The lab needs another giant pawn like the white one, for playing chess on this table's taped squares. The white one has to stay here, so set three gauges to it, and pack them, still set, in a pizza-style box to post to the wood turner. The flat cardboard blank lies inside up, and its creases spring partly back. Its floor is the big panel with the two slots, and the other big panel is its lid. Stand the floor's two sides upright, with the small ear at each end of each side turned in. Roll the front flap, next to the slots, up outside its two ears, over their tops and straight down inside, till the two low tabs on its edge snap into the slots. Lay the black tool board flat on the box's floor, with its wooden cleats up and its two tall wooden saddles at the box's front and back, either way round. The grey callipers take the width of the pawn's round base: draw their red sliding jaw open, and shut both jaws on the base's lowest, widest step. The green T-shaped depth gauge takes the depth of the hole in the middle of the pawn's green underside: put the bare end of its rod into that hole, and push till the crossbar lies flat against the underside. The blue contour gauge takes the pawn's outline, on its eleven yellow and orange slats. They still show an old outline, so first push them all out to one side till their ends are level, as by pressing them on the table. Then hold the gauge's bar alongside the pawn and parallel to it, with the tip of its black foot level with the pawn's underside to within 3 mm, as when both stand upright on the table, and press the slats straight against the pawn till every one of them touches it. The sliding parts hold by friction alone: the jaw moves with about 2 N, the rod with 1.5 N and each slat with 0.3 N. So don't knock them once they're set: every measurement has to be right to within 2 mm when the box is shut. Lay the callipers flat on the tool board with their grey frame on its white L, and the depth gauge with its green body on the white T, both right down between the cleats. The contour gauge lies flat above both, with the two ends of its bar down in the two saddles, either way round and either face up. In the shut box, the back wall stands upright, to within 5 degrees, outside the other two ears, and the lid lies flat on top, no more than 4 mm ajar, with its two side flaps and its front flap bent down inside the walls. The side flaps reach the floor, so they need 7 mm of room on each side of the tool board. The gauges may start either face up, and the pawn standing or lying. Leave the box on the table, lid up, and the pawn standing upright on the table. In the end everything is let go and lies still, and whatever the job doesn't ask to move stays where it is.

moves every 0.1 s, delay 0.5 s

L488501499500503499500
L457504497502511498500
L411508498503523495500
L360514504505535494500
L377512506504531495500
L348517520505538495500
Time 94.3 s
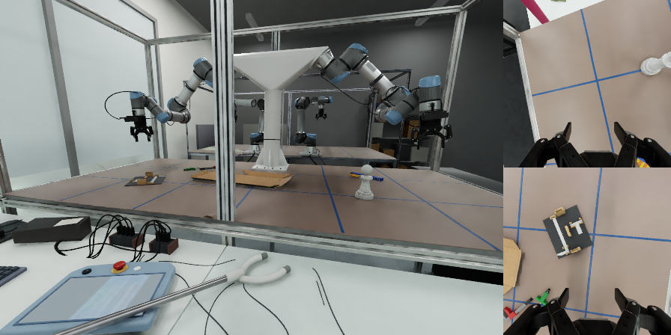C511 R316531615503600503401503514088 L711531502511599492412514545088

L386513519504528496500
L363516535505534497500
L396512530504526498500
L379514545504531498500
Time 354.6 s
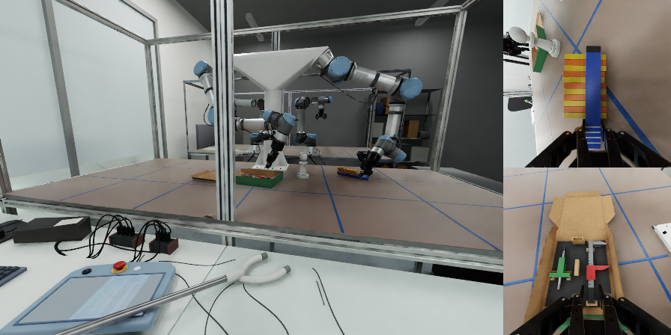C511 R524564571464592515541501591030 L669581574440571462557571541031

L502497498
L502498498
L502498498
L502498498
L502491499
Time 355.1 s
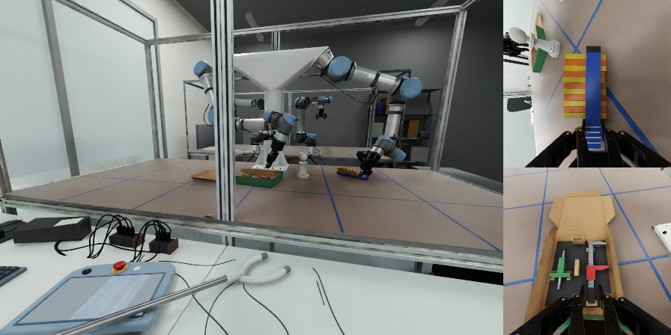C511 R524564571464592515541501591030 L669581574440571463558570542031

L501484499
L501462500
L500443500
L500449500
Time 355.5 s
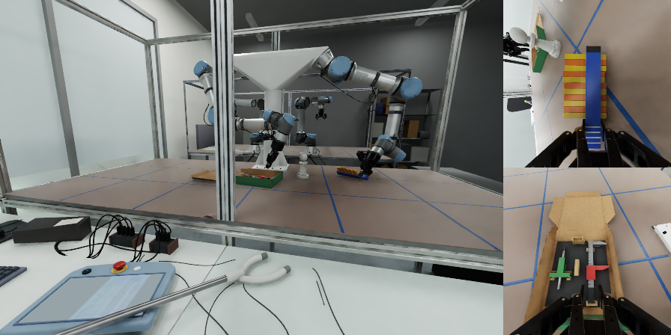C511 R524564571464592515541501591030 L669580574440571463558570542031

L500462501
L499478501
L499489501
L499495501
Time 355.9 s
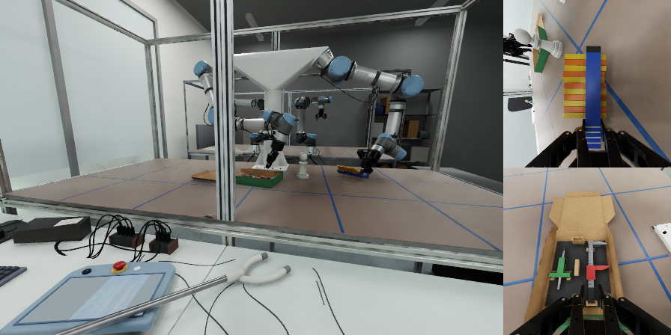C511 R524564571464592515541501591030 L670576573440571463558570541031

L500498500
hold
hold
hold
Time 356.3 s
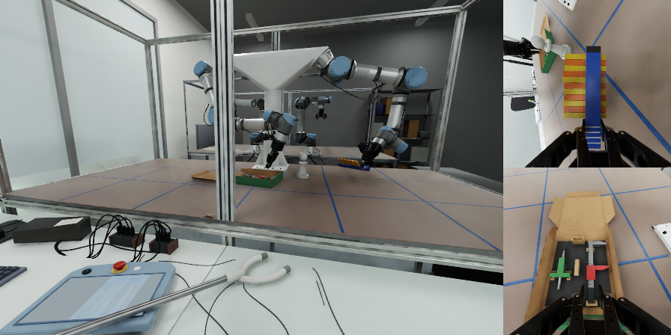C511 R524564571464592515541501591030 L670566573440571462558570541031

hold
L499501500
L497501502500499499490
L494501504500498497490
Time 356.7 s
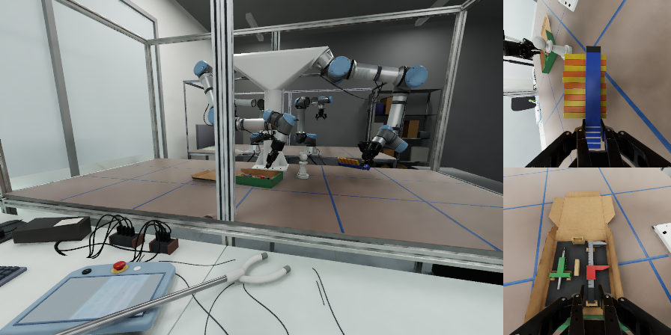C511 R524564571464592515541501591030 L670565574440571463558570541031

L491500506501497494490
L489498508501496491490
L486496510501494488490
L484493511500494486490
L482489513500493484490
L482485513499493483490
L481480514498493483490
L481475513497493483490
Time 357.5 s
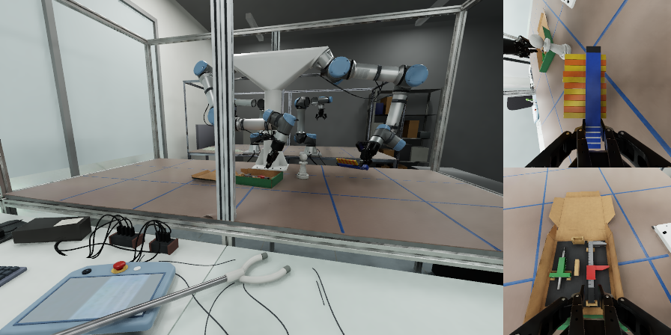C511 R524564571464592515541501591030 L668565575444574462560568543031

L481470512496493483490
L481467511496494484490
L482465510496495485490
L483466508496495487490
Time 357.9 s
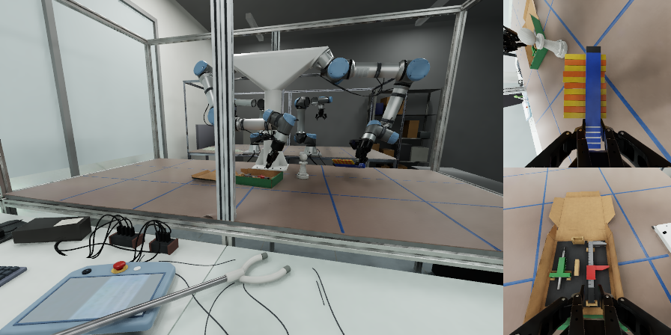C511 R524564571464592515541501591030 L664563577456580459565560547031

L485468507496496489490
L488472505496497491490
L491479504497498494490
L494486502498499496490
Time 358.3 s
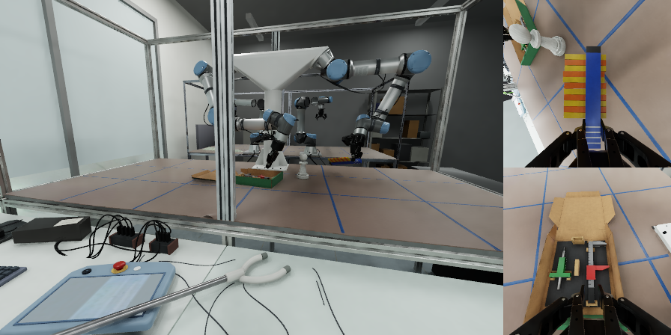C511 R524564571464592515541501591030 L659557580471584455570551550031

L497491502
L498495501
L499497501
hold
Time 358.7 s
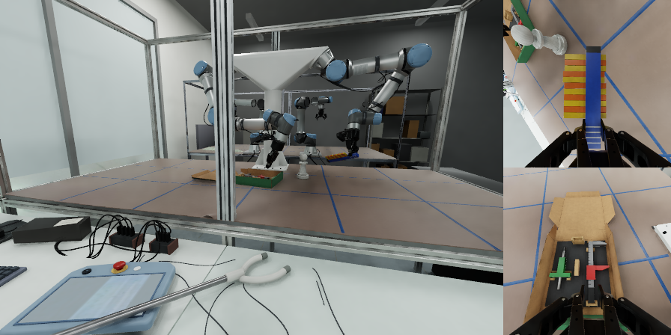C511 R524564571464592515541501591030 L656549582481585451573546551031

hold
hold
L499500501
L496502502
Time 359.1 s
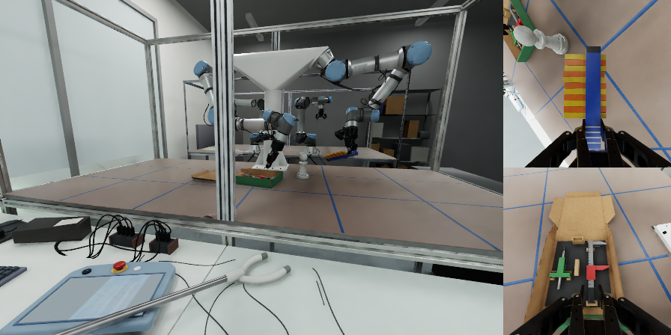C511 R524564571464592515541501591030 L655547582483585450574544551031

L493504504499500499490
L488507507499499498490
L482509510499499497490
L476511513499498496490
L472511516499498495490
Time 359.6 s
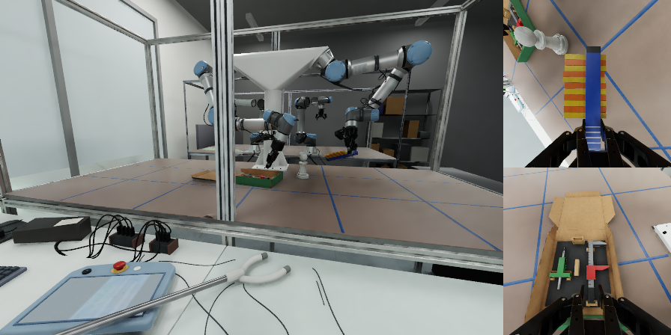C511 R524564571464592515541501591030 L654546582483585450574544551031

L468511519498498495490
L465509520498498494490
L462506521497498494490
L460503522497497493490
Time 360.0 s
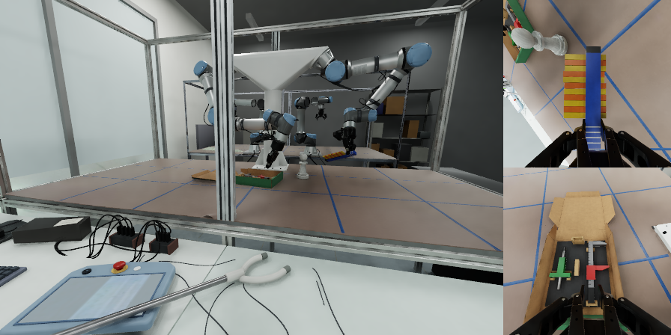C511 R524564571464592515541501591030 L652548584485585449575543551031

L459498522497497493490
L459494521496497492490
L460488520496497492490
L462483519496497492490
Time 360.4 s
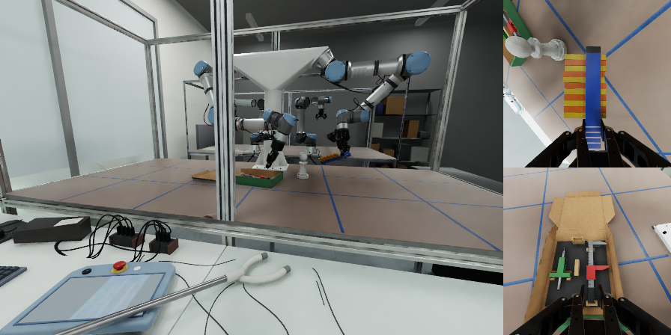C511 R524564571464592515541501591030 L645550588490585448576540551031

L464478517496497492490
L467473515495497492490
L471469513495497492490
L475465510495497492490
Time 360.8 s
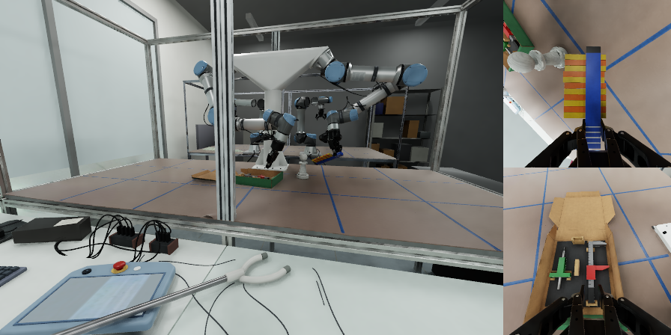C511 R524564571464592515541501591030 L635550593496584445577537552031

L479462507495498492490
L483461505495498492490
L487460502495498493490
L491460500495498493490
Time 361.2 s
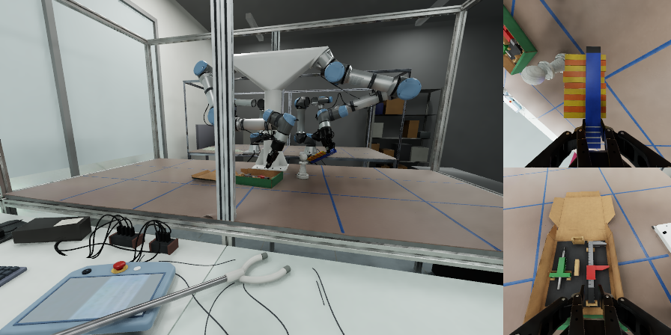C511 R524564571464592515541501591030 L627545597504582442578533552031

L494460498495498494490
L497462497495498494490
L499464496495498495490
L501467495496499495490
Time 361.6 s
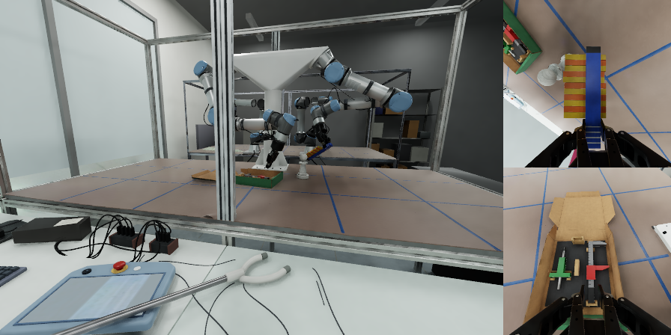C511 R524564571464592515541501591030 L621537599510579439580530553031

L502471495497499496490
L503476495497499497490
L503481496498499498490
L502487497
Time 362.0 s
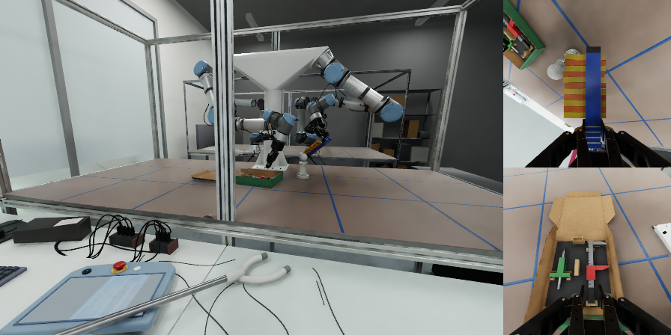C511 R524564571464592515541501591030 L620527599516575436580528553031

L501492498
L500495499
L499498500
L499499500
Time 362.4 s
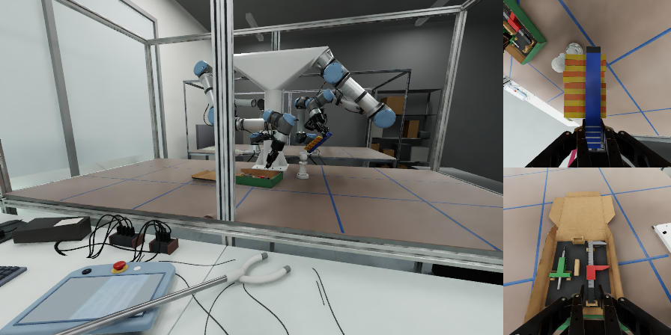C511 R524564571464592515541501591030 L620520597519573434581526552031

hold
hold
L501504500498500498490
L503513499495500495490
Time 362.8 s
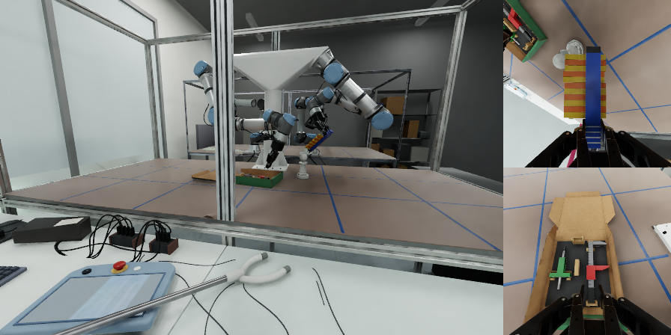C511 R524564571464592515541501591030 L621517597520572433581526552031

L507526498489501489490
L508537497482502483490
L508545497475503478490
L505547497470505473490
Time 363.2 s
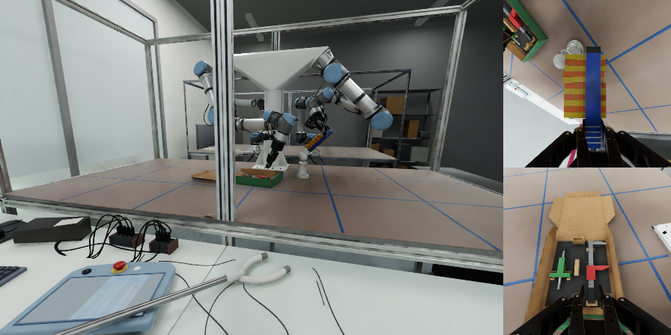C511 R524564571464592515541501591030 L621517597520572433581526552031

L499544498467507471490
L491538500466510470490
L483529503467512471490
L476521505470512473490
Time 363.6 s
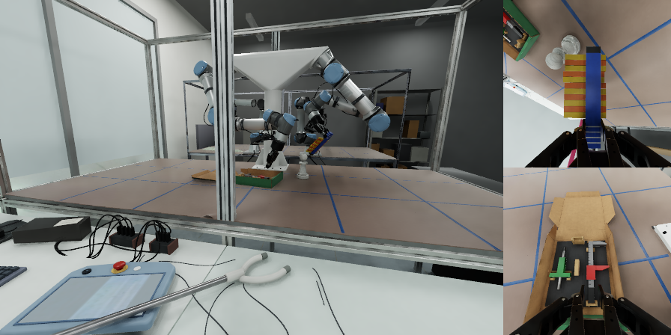C511 R524564571464592515541501591030 L622522597525565428583524550031

L474514506475512477490
L477508506481510483490
L484505504488507489490
L490503503493504493490
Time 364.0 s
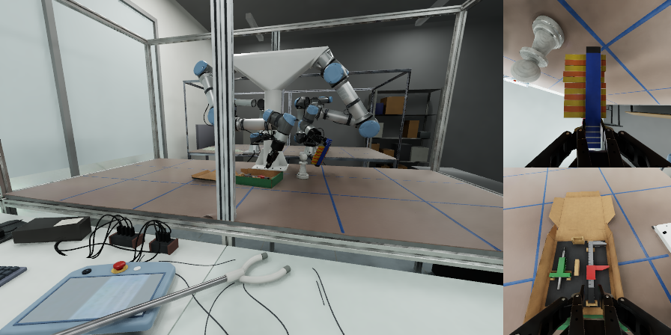C511 R524564571464592515541501591030 L622533596533537413590515541031

L495502502496502496490
L498501501
hold
hold
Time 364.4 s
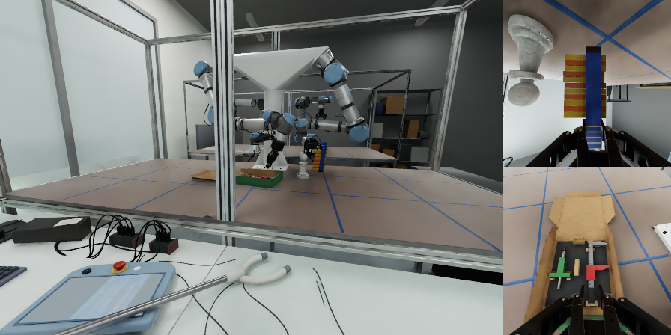C511 R524564571464592515541501591030 L617537597530511405595504530031

hold
hold
R505500501500499498500
R518502501500496492500
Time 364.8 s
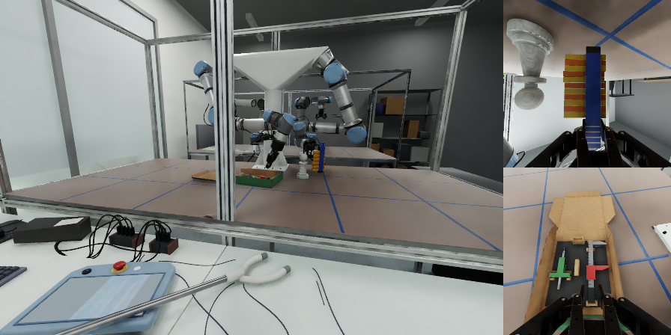C511 R524564571464592515541501591030 L615538598527505404596501528031

R539502503500491482500
R562500507500485472500
R583494513499478462500
R599483519498473455500
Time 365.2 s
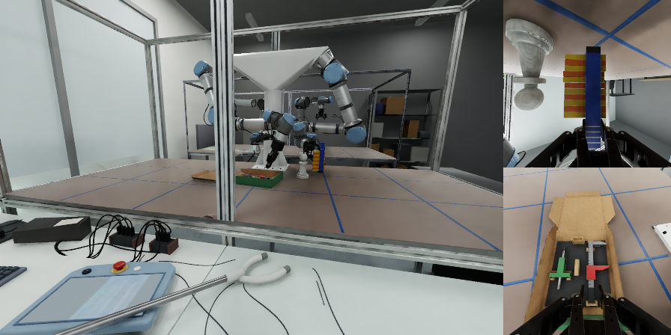C511 R524564571464592515541501591030 L615538598527504404596501527031

R607469527496468450500
R607455535495465448500
R599444541494464449500
R585439544493465453500
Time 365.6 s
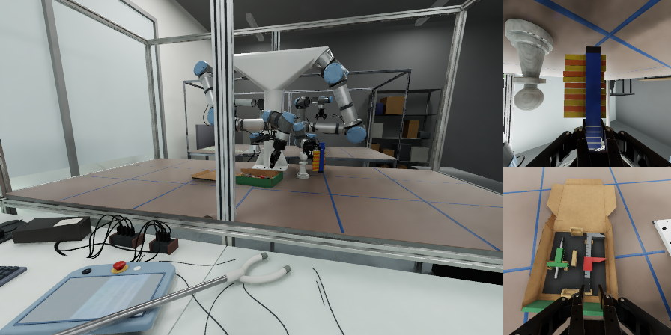C511 R532565571475596514535496594030 L615538598527504404596501527031

R567441542493469460500
R548452535494476469500
R529467525495484480500
R516481516497491488500
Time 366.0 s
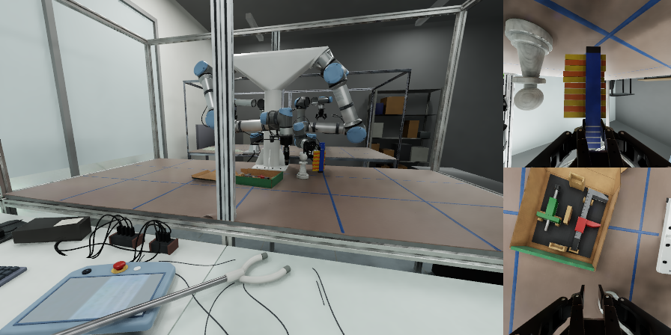C511 R557559577511599510508489599030 L615538598527504404596501527031

R508490509498495494500
R504496505499498497500
R502498503
R501500502
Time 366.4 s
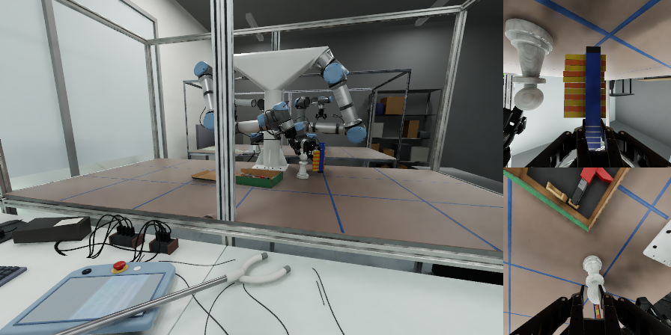C511 R575545586542590513479496598030 L615538598527504404596501527031

hold
hold
hold
hold
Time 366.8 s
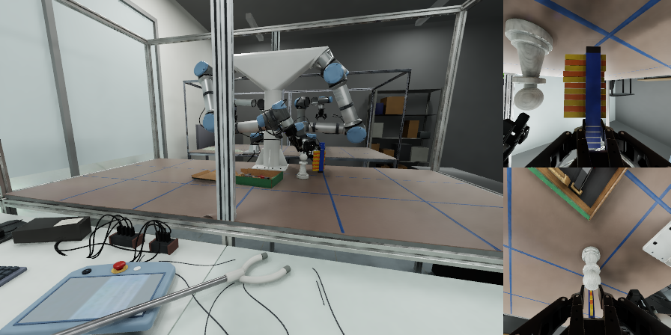C511 R577542589548587513473500596030 L615538598527504404596501527031

hold
R502505500501499500540
R504510501501498500540
R506514501501497500540
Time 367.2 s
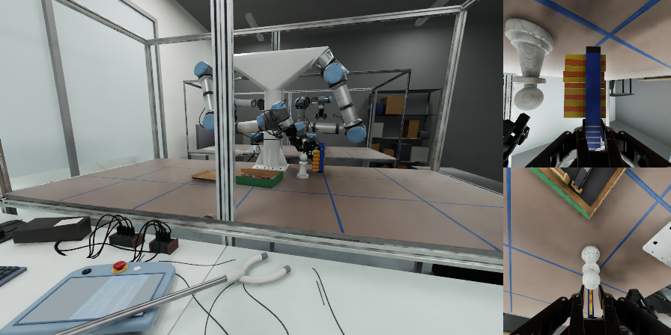C511 R578542589548587513473500596030 L615538598527504404596501527031

R508515501500497500540
R510514501500497500535
R508512501500497500519
R508511501500498500505
R507510501500498500505
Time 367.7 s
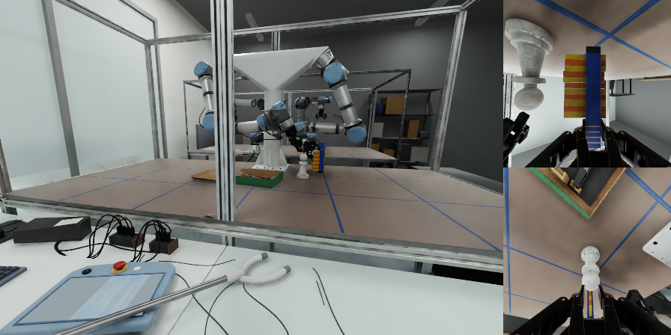C511 R578543590548587514473500596035 L615538598527504404596501527031

R507509501
R507509501
R507508501
R507507500
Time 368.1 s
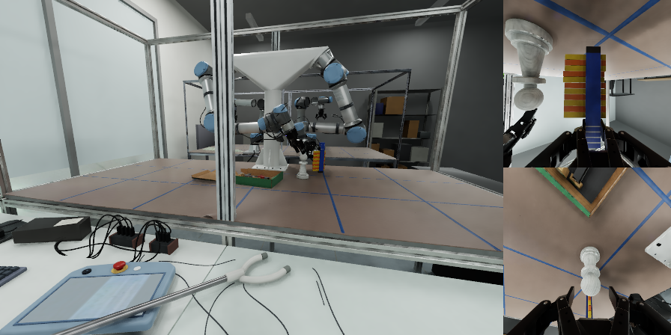C511 R579547590548587515470499596071 L615538598527504404596501527031

R506506500
R506505500
R505505500
R505504500
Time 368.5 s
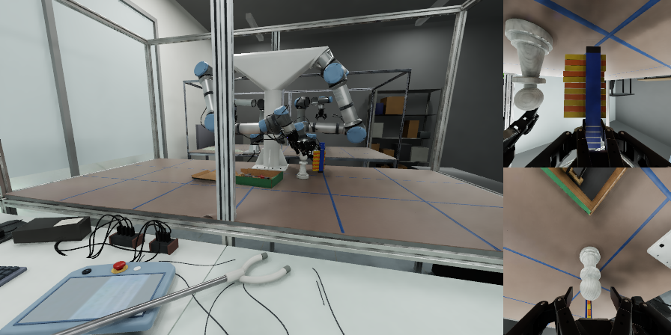C511 R580549590547587516469499595075 L615538598527504404596501527031

R505504500
R505503500
R504503500
R504502500
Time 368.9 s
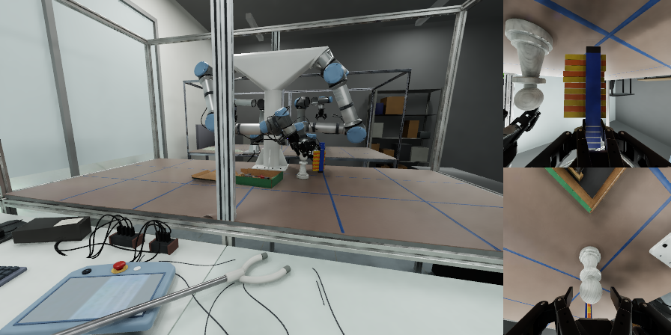C511 R582551591547587516469499595075 L615538598527504404596501527031

R504502500
R504501500
R504502500
R504502500
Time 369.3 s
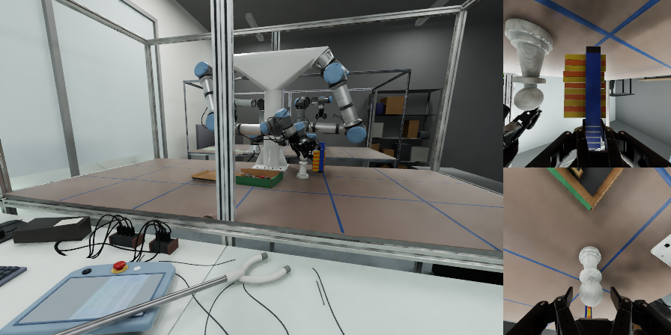C511 R582553591547587516469499595075 L615538598527504404596501527031

R504502500
R504502500
R504502499
R503502499
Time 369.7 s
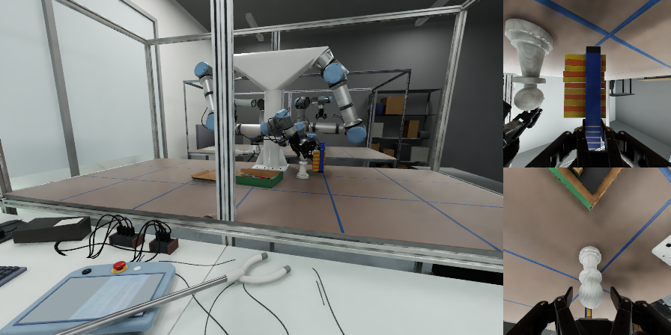C511 R583554591547587516469499595075 L615538598527504404596501527031

R503501499
R503500499
R502499499
R502499499
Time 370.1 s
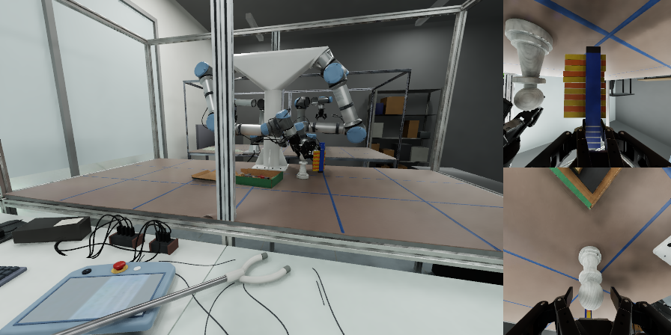C511 R583555591547587516469499595075 L615538598527504404596501527031

R502498500
hold
hold
hold
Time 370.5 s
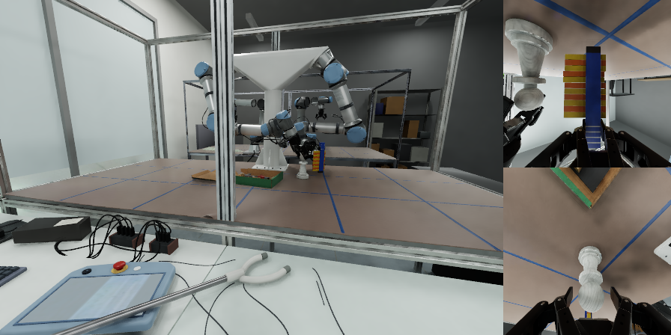C511 R584555591547587516469499595075 L615538598527504404596501527031

hold
hold
R499500500500500500460
R500500500500500500460
R500500500500500500460
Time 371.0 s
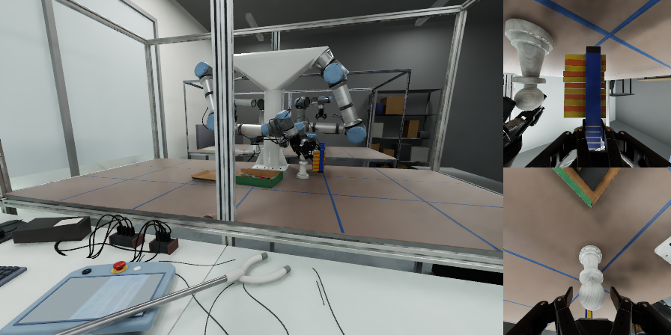C511 R584555591547587516469499595075 L615538598527504404596501527031

hold
R499500500500500500460
R499500500500500500460
R499500500500500500460
R500501500500500500460
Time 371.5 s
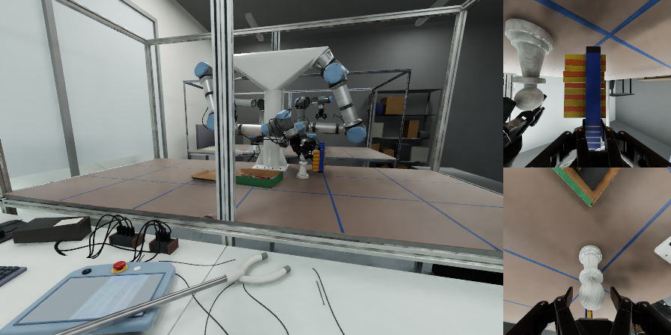C511 R584555591547587516469499595070 L615538598527504404596501527031

R499501500
hold
hold
hold
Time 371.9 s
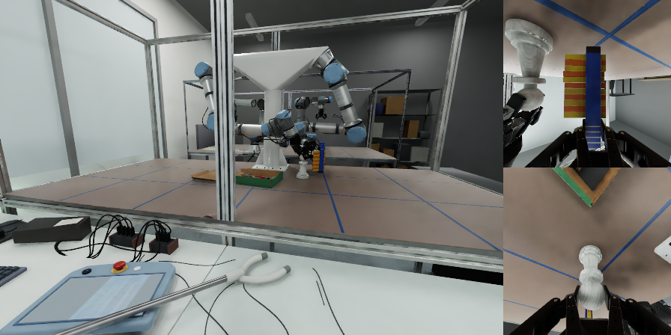C511 R584555591547587516469499595049 L615538598527504404596501527031

hold
hold
hold
hold
R500501499
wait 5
L500501500
L499502500
L498502500
L498503499
L497503499
L497503499
L497503499
L498503500
L498503500501500500490
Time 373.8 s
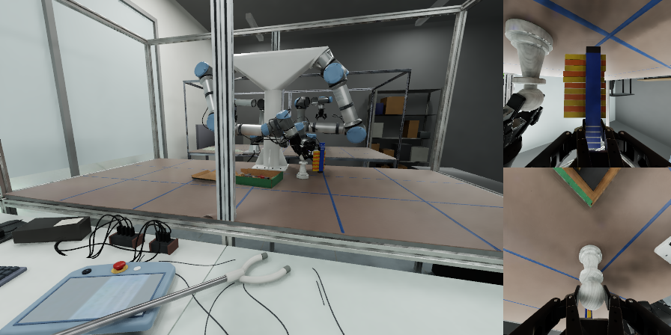C511 R584555591548586516469499595049 L615538598527505404596501527031

L498503500
L497503499
L497503499
L497503499
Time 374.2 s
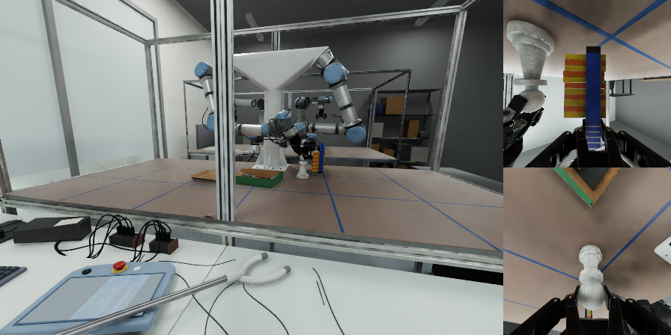C511 R584555591548586516469499595049 L614539597527505404596501527031

L497503499
L497503499
L498503499
L498503499
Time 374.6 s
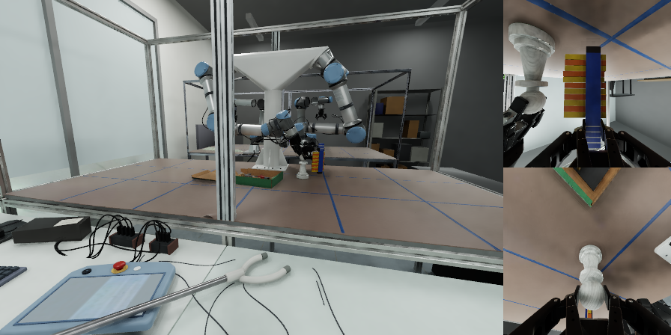C511 R584555591548586516469499595049 L614540597527505404596501528031

L498503500
L497503500
L497503500
L497503499
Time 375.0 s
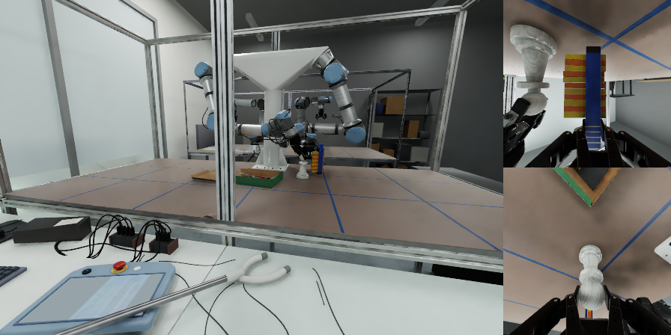C511 R584555591548586516469499595049 L613540597527505404596501528031

L497503499
L497503499
L498502499
L498503499501500500490
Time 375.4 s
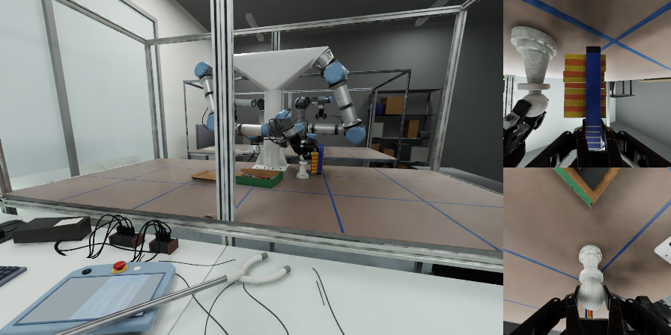C511 R584555591548586516469499595049 L613541597527505404596501528031

L498503499
L497503499
L497503499
L497503500
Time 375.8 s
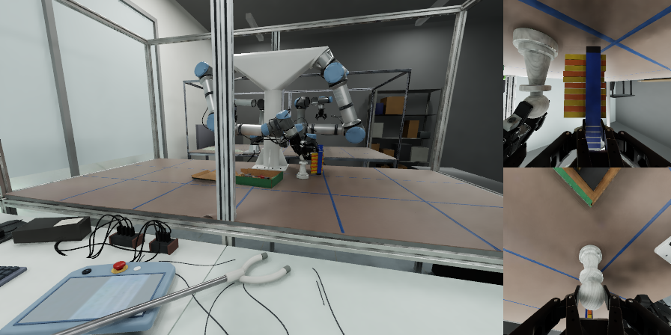C511 R584555591548586516469499595049 L612542597527505404596501528031

L497503500
L497503500
L498503499
L498503499
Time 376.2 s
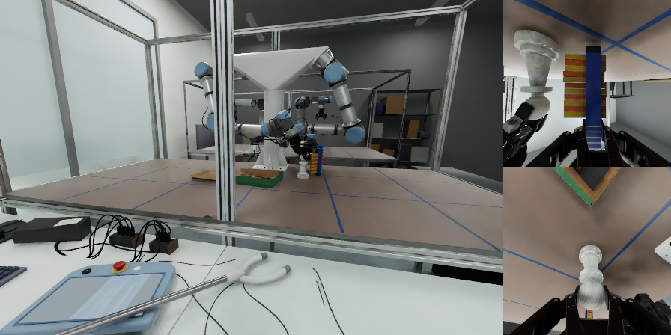C511 R584555591548586516469499595049 L611542596527506404596501528031

L499503500
L499503500
L500503500
L500503500
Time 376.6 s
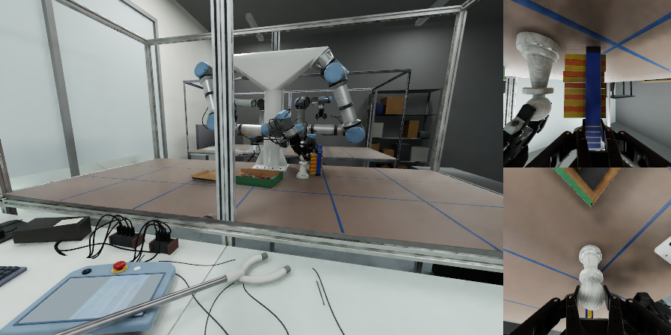C511 R584555591548586516469499595049 L611543596527506404596501528031

L500503500
L500503500
L500503500
L500503500
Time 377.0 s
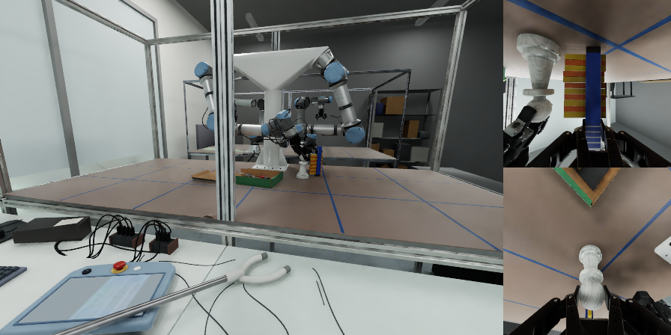C511 R584555591548586516469499595049 L610544596527506404596501528031

L500503500
L500500500
hold
L500499500
